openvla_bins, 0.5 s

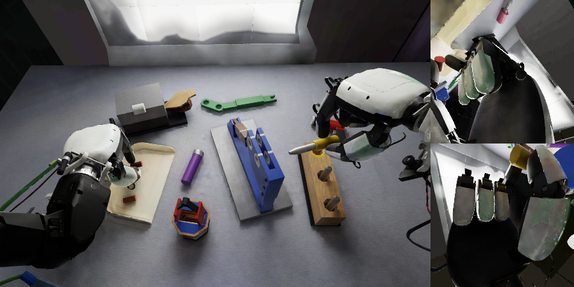R 187 -3 437, -77 44 46, 23 86 -45, 14, tips 47 91 67, 47 52 70, 23 73 8, 36 71 -7, 49 71 -22. L -176 47 559, 58 12 81, -35 -85 38, 10, tips 29 -91 73, 28 -53 75, 18 -73 13, 35 -70 1, 50 -70 -13. Camera 500, -4 -57 -82

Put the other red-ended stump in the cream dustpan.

128 128 128 128 128 128 0 128 128 128 128 128 128 128 128 128 128 128 128 128 128 128 128 127 128 127 128 128 69 128 125 129 128 130 129 128 128 128 128 128 128 128 128 128
